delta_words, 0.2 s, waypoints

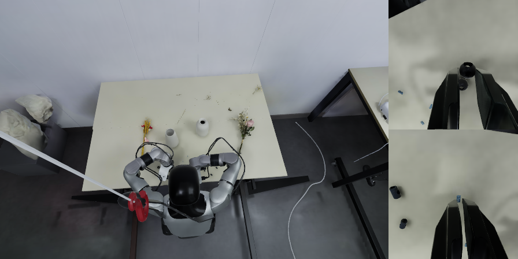R -5 1130 316, -6 100 4, -98 -5 -19, 2. L -148 1125 316, 5 100 -9, -95 7 29, 14. Camera 1160, 0 89 46, 100 0 0

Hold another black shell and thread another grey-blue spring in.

R left 5 up 24 away 9 tipaway 6 ccw 3 tipleft 11 close 2 L right 9 up 10 tipnear 14 ccw 17 tipright 3 close 14
